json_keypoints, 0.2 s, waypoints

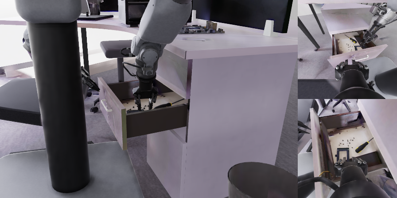R 282 121 -279, 6 35 -93, 99 -11 2, 31. L 114 261 -220, 70 -11 -71, -15 -99 0, 20. Camera 48 -789 150, 25 90 -37, 97 -26 1
{"right": {"points": [274.0, 79.4, -166.9, 256.1, 124.4, -279.6, 307.1, 118.6, -278.4]}, "left": {"points": [30.2, 274.1, -134.6, 111.1, 241.8, -219.6, 116.9, 281.0, -219.7]}}

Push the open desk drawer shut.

{"right": {"points": [253.2, 8.4, -84.8, 242.7, 61.8, -196.1, 300.8, 42.2, -194.0]}, "left": {"points": [29.3, 273.9, -135.4, 110.1, 241.2, -220.3, 116.0, 281.3, -220.5]}}
